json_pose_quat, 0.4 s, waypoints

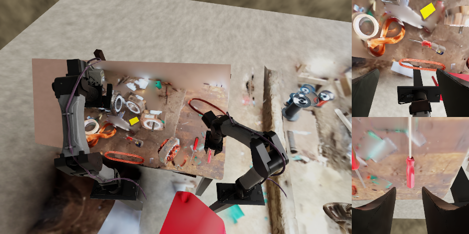R 191 -168 52, 0 1 -100, -19 -98 -1, 40. L 280 356 321, 50 1 -87, -1 -100 -1, 87. Camera -182 15 982, 53 1 -85, 3 -100 1
{"right": {"position": [0.191, -0.168, 0.052], "rotation": [0.003, -0.996, 0.095, -0.001], "gripper": 0.040}, "left": {"position": [0.280, 0.356, 0.321], "rotation": [0.004, -0.967, 0.005, -0.256], "gripper": 0.087}}

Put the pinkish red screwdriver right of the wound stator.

{"right": {"position": [0.189, -0.168, 0.015], "rotation": [-0.003, -0.996, 0.093, 0.006], "gripper": 0.039}}
